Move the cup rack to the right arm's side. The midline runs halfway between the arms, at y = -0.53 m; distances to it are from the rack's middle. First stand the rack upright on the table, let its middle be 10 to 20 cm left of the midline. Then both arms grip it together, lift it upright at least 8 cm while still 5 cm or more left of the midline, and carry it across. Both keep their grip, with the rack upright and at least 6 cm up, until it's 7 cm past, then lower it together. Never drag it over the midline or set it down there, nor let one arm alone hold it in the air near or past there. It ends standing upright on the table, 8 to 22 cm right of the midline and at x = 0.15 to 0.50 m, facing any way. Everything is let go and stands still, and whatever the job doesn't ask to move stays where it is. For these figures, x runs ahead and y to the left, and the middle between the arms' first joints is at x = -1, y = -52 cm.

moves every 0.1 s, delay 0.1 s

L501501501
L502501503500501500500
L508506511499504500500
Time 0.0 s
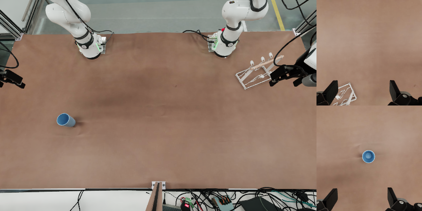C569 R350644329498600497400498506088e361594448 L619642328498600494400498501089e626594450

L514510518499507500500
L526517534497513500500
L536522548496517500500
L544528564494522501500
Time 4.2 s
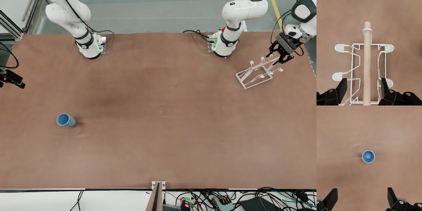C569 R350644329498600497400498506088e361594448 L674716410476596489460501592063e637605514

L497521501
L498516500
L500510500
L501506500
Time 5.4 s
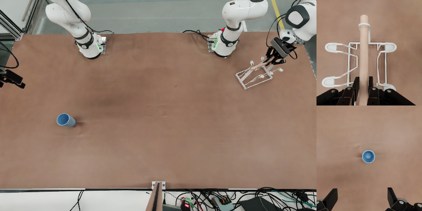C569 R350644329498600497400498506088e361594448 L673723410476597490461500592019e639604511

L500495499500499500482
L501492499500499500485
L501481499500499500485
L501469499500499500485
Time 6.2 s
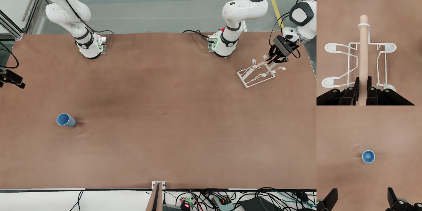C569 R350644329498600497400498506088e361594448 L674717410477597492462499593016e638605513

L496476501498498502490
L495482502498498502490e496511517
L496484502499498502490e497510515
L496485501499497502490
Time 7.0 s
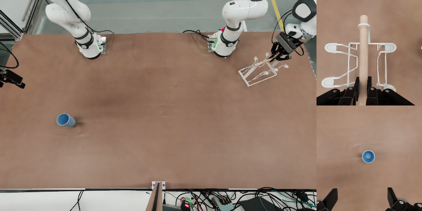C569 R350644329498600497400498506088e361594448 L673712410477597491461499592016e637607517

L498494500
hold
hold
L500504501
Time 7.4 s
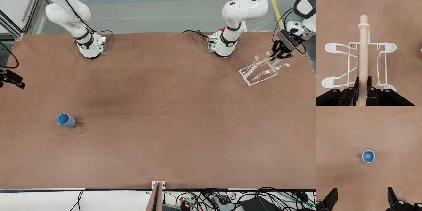C569 R350644329498600497400498506088e361594448 L673709409476596489461501592016e637609520

L500504501
L500504501
L500504500
L501504500
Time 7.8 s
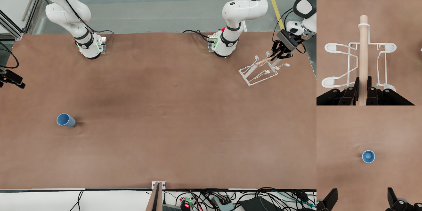C569 R350644329498600497400498506088e361594448 L673709410476597489461501592016e636609520

L501503499
L502502499
L502502499
L502501498
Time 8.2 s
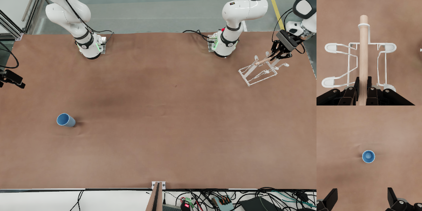C569 R350644329498600497400498506088e361594448 L672710410476597490461500592016e636609520

L502500498
L502499497
L502499498
L501499498
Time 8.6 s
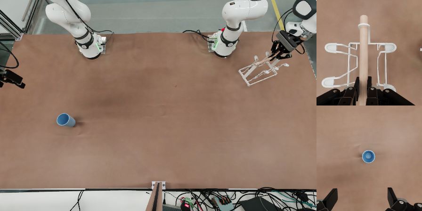C569 R350644329498600497400498506088e361594448 L673710410477597490461500592016e636609519

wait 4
R501500500 L499499499
R502500501 L497499498
R507502503500498500500 L488500493500502501490
R512503506500497500500 L479500488
R522505510499494500500 L461500479500505501490
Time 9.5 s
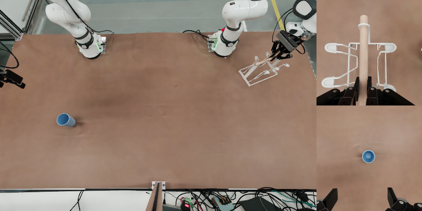C569 R351645329498600497400498506088e361594448 L672710409477597490461501592016e637608519

R530506515498491500500 L446501471500506501490
R537507520497488500500 L430503466500507501490
R541507525497487500500 L420504464501508501490
R543507528497486500500 L414504466501508501490
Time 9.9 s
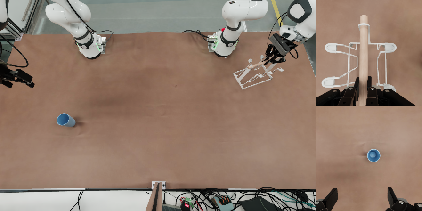C569 R360648331498600497400498497088e363593452 L655709399476597491468501595016e640607515

R543508529497485500500 L412504469501508500490
R543509529496485499500 L412504473501508500490
R542510528496485499500 L411503477500508500490
R542511528496486499500 L411503483500507501490
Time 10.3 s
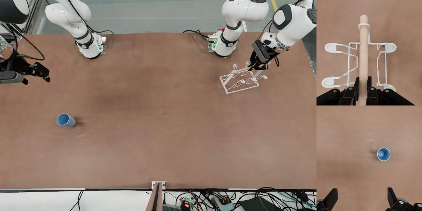C569 R374650338499600495401498484088e364592459 L629709390476597494476501597016e646603507

R543511527497486498500 L411503486500507501490
R544511527497486498500 L411503492501506501490
R544510527497485497500 L411502495501506500490
R544510526497485497500 L411500499501506500490
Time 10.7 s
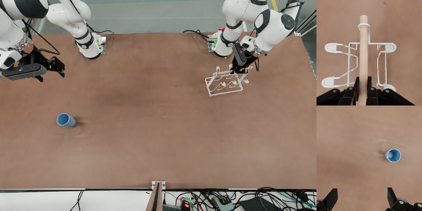C569 R386654344499600493404497471088e364591466 L602710387475597495484501599016e647599496

R544510526497485497500 L411499501501506500490
R544510526497486497500 L412499505501505500490
R545510526497486497500 L413499508501504500490
R544510526497486497500 L415499512500504500490
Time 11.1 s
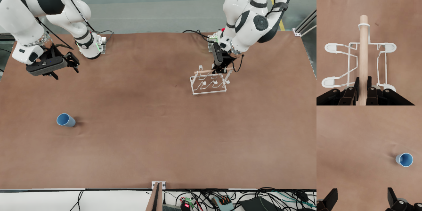C569 R399657350501600492409498458088e365591471 L575710389475597497490500600016e643595485

R544510526497486497500 L417499515500504501490
R543510526497486497495 L422499518500503501490
R543510526497485497495 L426498519501503501490
R543510526498485496493 L435499519
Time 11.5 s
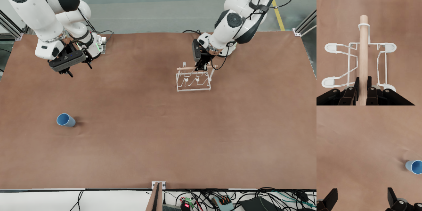C569 R411661356503599490414497448086e365592473 L553711394475597498495501600016e637593477

R543510526498486496500 L441499518501501501490
R543511525498486496500 L453506514
R543511525498486497500 L463511511500500501490
R543511525498486497500 L476517505
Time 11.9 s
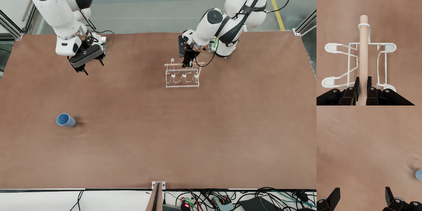C569 R425665363506599490423498436082e365592475 L534713401475597500498500600016e628592471

R543511525498486497500 L485520501
R543511524498486496494 L492518498
R543511523498485496494 L496515497
R543512522499485496492 L498511497
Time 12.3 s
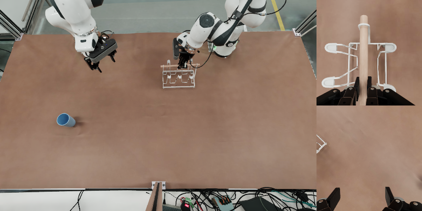C569 R438669370509599489432498426076e365592476 L531720402476597500497499600016e622592467

R543513522499486496500 L499508498
R544515521499486496495 L499505498
R545516520500486496500 L500503498
R546517519500486497495 L501503499
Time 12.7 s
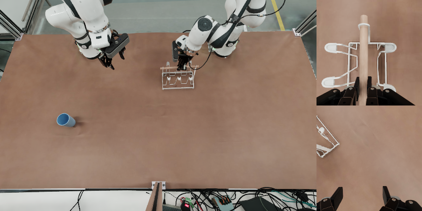C569 R450673376512599489443498418071e366592475 L530723402476597500496499600016e619592465

R547517519500486497500 L501503499
R547517519500485496500 L502504499
R547517519501485496500 L502504499
R547516518501485496500 L503504499
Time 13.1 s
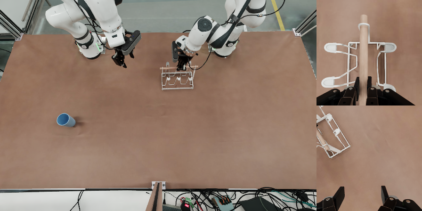C569 R463678382515598490454498411069e369592472 L529723402475597500496499600016e619592464

R547516518501486497500 L503504499
R548516518501486496494 L503501499499502501525
R549516518501486496494 L503498499499502501525
R549517517501486496493 L503496499499501501525
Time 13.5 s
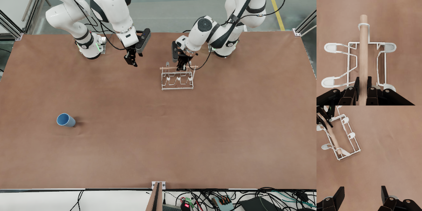C569 R474684388518598491466498406063e372592468 L529723402475597500497500600023e619592464

R549517516501485497500 L504494500500501501517
R549518515501485497500 L505493500500501501506
R549519514501485497500 L506492501
R548521513501486497500 L511482502
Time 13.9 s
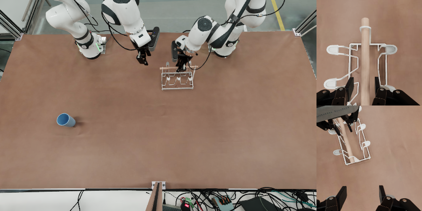C569 R487690394521598495479499402062e377593462 L528722401474597499497500600040e620592465

R547523512500486497500 L516473503
R545525511500485498500 L528467504500501500506
R544527510499485498500 L540464504500501499506
R540527508499486498500 L552469504500501499515
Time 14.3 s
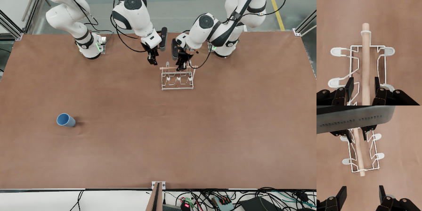C569 R498698399524597499492501400062e383595455 L529716401473596500496499600045e624592468

R537527506499487498500 L561477506499501498509
R530525503499491499500 L563486507499501498516
R525522501499494499500 L562493508499501498508
R519516499499496499500 L553497508499502498507
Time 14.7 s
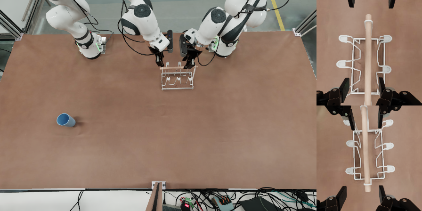C569 R506706402525597501501501400062e389598449 L541710401473596500495499600061e633592476

R515512498 L546499508498502498500
R511506497 L535500508498502498500
R509502497 L528501507499502498500
R508499497 L522501506499503498500
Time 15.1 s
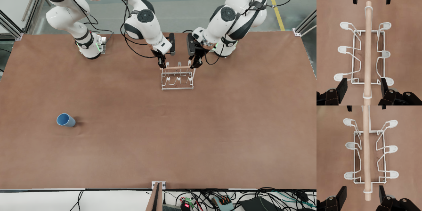C569 R508710402526597502502502400062e391600446 L548709402472596499495499600062e639593480

R507498498 L520501505499503498500
R507498498 L518501504499503498500
R506498498 L518501505499502498500
R506498498 L515500505
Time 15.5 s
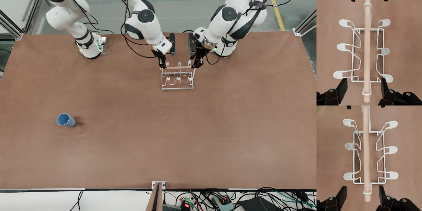C569 R509710402526597501503501400062e392600446 L551710402474596499496500600062e641594482

R504500498 L510499504
R502500499 L505498503
R501501499 L501499501
hold
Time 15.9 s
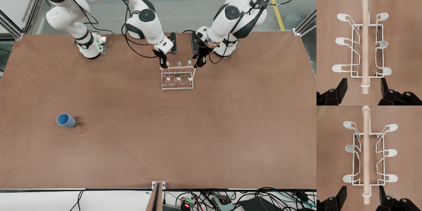C569 R510710401526597501504500400062e392600445 L554709403474596499497500600062e643595484

L498501499
L498502499
L498502499
L498502499
L498502499
L498502499
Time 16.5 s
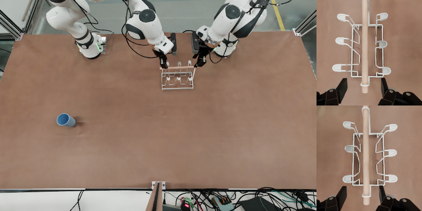C569 R510710401526597501504500400062e392601445 L554709403474596499497501600062e644595484

L498502499
L498502499
R499501499 L497503499
R499502499 L496504498
R501510498 L493510498
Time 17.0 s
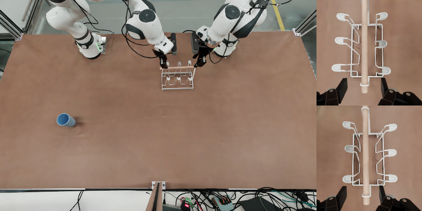C569 R510710401526597501503500400062e393601445 L554710404474597499497500600062e643595483

R503517498 L490516496
R506526499 L488523496500498500500
R507532500 L487528496
R508532501 L488528497
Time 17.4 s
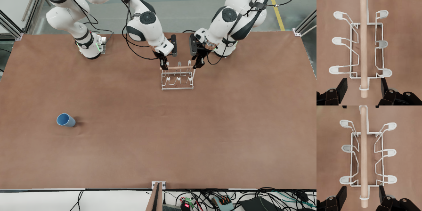C569 R511714400526597500503499400062e394602443 L552715403476597499498500600062e639593480

R507529501 L488526498501497502500
R506521501 L489520499501497502500
R505515500 L491514499501497503500
R504508499 L493508499501498503500
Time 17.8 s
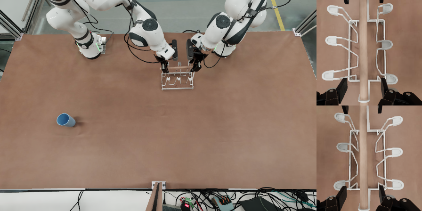C569 R512722401526597501503500400062e397605440 L550722403477597499498500600062e634592474

R503504499 L494503499500498504500
R502501499500500500482 L494499499500498504483
R502500499500500500483 L495498499500498504483
R501500500500500500467 L495498500501498504467
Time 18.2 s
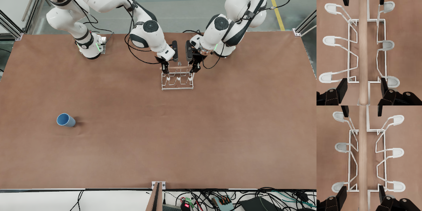C569 R513723401526597501504500400046e398605439 L550723403477597499498501600049e632592473

R501501500500500500482 L496498500501498504480
R500501500500500500475 L497498500500498503474
R500501500500500500488 L499499500500499501487
R500500500500500500481 L500499501500499501480
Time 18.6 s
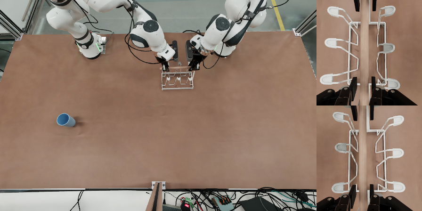C569 R513723401526597501504500400020e398605439 L549723402475597499496500600020e632592473

R500500500500500500489 L501500502500500500489
R500498500500500500482 L501497501500500500482
R500495501501500500484 L501495501500500500485
R500483501501500500484 L501482501500500500485
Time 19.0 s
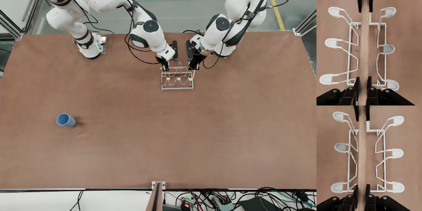C569 R513723400526597500503499400016e398605439 L549723402474597499496500600016e632592473

R500470501501500500484 L501469501500500500485
R500450501 L501450501
R500433501 L501432501
R500425502 L501424501
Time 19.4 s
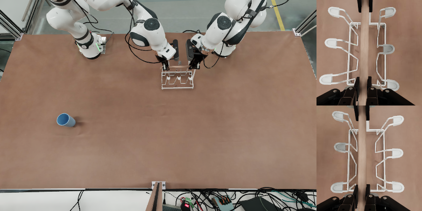C569 R513717400524597500504499400016e397604441 L549717402473596501496498600016e636593476

R500425503 L501423502
R501437503 L502434503497500498490
R501450503501499497490 L502447503497499497490
R502467503502499497490 L503464502498499497490
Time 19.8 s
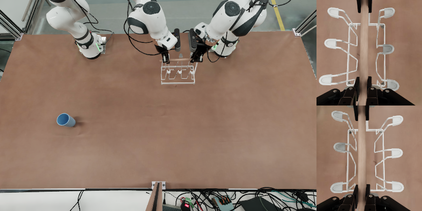C569 R513699400523597499503498400016e392600446 L548699402471596501497498600016e643595484

R502478502503499497490 L503475501498499496490
R502486502503499497490 L503483501498499496490
R502489501503499497490 L503486500498499496490
R502490501503499497490 L503487500498499496490
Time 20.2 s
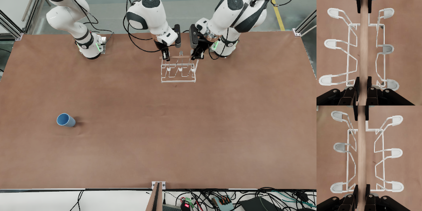C569 R513696400523597498503498400016e391599448 L548696403471596501497498600016e645595486

R502490502503499497490 L503487500498499496490
R502490501503499497490 L503487500498499496490
R502490502503499497490 L503487500498499496490
R502490501502498498490 L503488500498499497490
R501491501 L502491500
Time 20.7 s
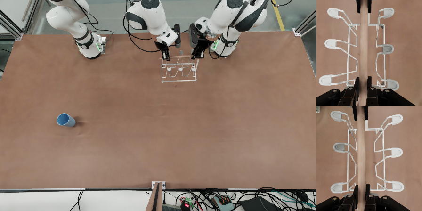C569 R513695400525597500503500400016e391599447 L549694403474597500496499600016e645596486

R500494502 L502496500
R500497503
R500500503 L501502500
R500501502 L501503499
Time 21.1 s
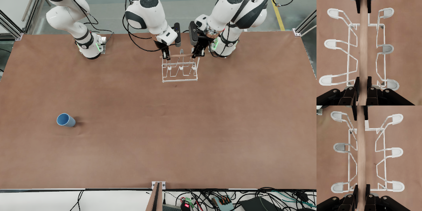C569 R513693400526597501503500400016e390599448 L549692403474597499496500600016e646596488

R500501502 L501503499
R500501502 L501503499
R500501502 L501503499
R500501502 L501503499
R500501502 L501503499
R500501502 L501503499
R500501502 L501503499
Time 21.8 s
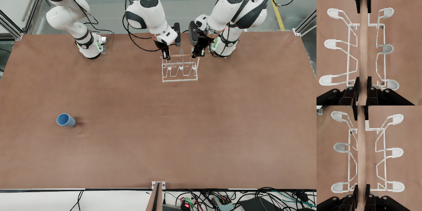C569 R513693400526597501504500400016e390599448 L549692403474597499496500600016e646596488

R500501502 L501503499
R498501502 L499503499
R496501501 L498503499
R487501501 L489502499
R478501501 L480502498
R460500500 L461501498
R443499498 L444500497
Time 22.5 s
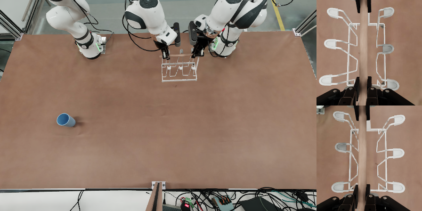C569 R511693401526597503505502400016e388598450 L547693404474597498497501600016e644595486

R425499496 L426500496
R412499495497503500490 L414500495
R405500495496503500490 L406501494503499500490
R401500495496503500490 L402502494504499500490
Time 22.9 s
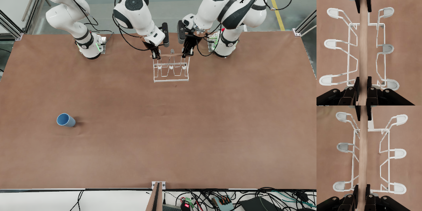C569 R493693401526596505507503400016e379594460 L529692404475597496497503600016e634593478

R401501495496503500490 L402502494504499501490
R402500495496503500490 L403502494504498500490
R404500495497503501490 L405501495503498500490
R406500496497503500490 L407501495503498500490
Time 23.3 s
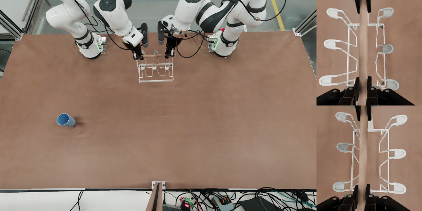C569 R468693401526597504507502400016e367592475 L504693403474596497497502600016e617593466

R411508496497503500490 L412510495503499500490
R416517497498503500490 L417518496503499499490
R433533498498503500490 L434534496503499499490
R448545498498503500490 L449546497502498499490
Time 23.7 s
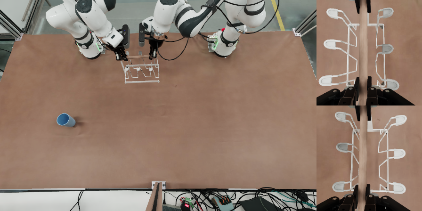C569 R446696400525597503507502400016e359593485 L482696402473596498497501600016e602597456

R467550497498503500490 L468551496
R480550496498503500490 L481551496
R489542496 L490544495502498499490
R495537495 L496538495501497498490
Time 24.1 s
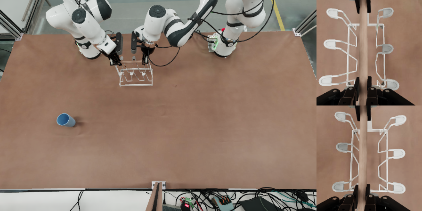C569 R438710400525597502505501400016e358593486 L474710403473596499498501600016e593602450

R498531496 L499532496501497498490
R499527496 L500528496501497498490
R499523497 L500524497
R498520497 L499521497
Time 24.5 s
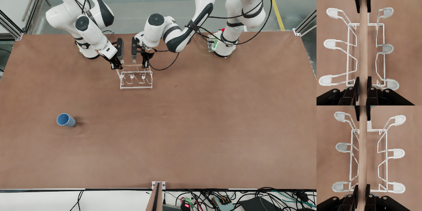C569 R438718400525597502505501400016e361592481 L474717402474596499498500600016e589604448

R498516497 L499518497
R498514497 L499516497
R498512498 L499514497
R498511498 L499513497
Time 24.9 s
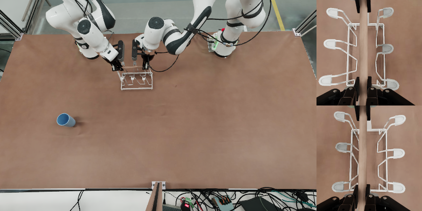C569 R438721400525597502505501400016e362592478 L474721402474596499498500600016e588605447

R498510498 L499511497
R498509498 L499511497
R498508498 L499510497
R498508498 L499509497
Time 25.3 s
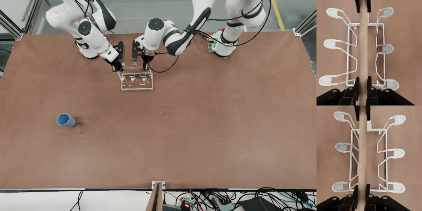C569 R438722400525597502505501400016e363592477 L474722402474597499498500600016e588606446

R498507498 L499508497
R498506498 L498508497
R497505498 L498507498
R497505498 L498507498
